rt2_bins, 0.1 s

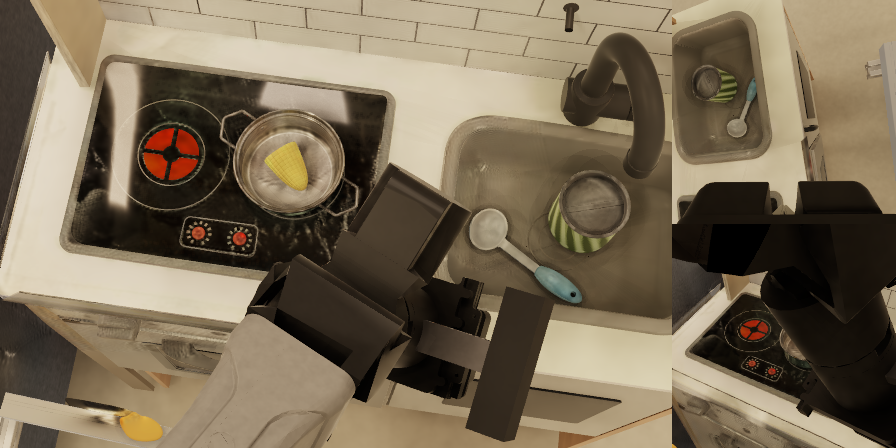R 264 -134 109, 19 -40 -89, -95 15 -27, 0. Camera 98 -115 876, 29 4 -96, 14 -99 0

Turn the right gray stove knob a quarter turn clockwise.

0 120 136 126 133 122 136 255
